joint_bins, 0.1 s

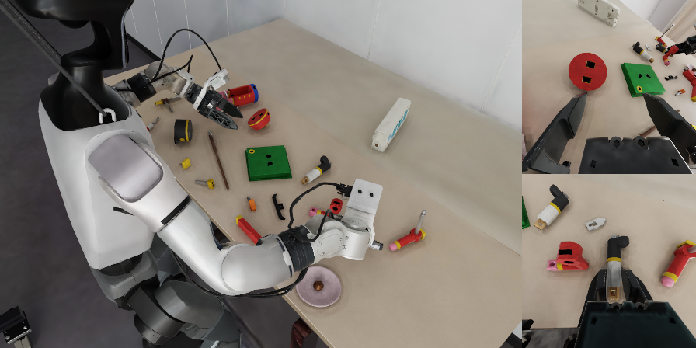R joints -29 -46 1 24 15 31 47, 364 -244 16, 59 41 -69, 56 -83 -1, 19. L joints -24 43 3 0 -31 50 -47, 332 158 48, 57 -66 -49, -61 -74 29, 81. Camera -66 -547 624, 40 61 -69, 83 -56 0

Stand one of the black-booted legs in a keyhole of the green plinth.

128 127 128 126 129 130 128 20 128 128 128 128 128 128 128 255
